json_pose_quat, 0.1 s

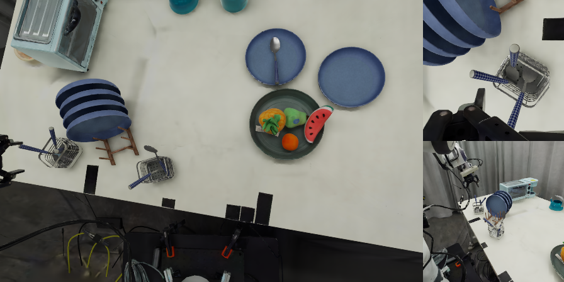R 480 468 263, 27 -8 -96, -96 11 -27, 81. Camera 421 -205 926, 13 15 -98, -2 -99 -15
{"arm": {"position": [0.480, 0.468, 0.263], "rotation": [0.074, -0.655, 0.742, -0.119], "gripper": 0.081}}

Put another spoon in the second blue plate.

{"arm": {"position": [0.489, 0.493, 0.268], "rotation": [0.075, -0.641, 0.753, -0.129], "gripper": 0.080}}
